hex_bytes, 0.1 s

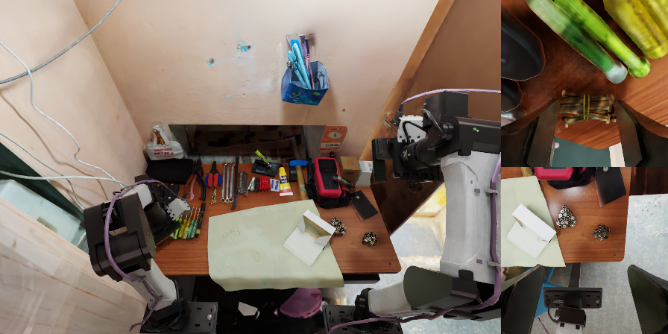R 352 501 372, 0 87 50, 100 0 -1, 87. L -338 805 356, 4 100 3, 61 1 -79, 60. Camera 824, -1 77 64, 100 1 0

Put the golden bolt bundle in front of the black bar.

8008008008008008000008067F17BD8107F4801C7B
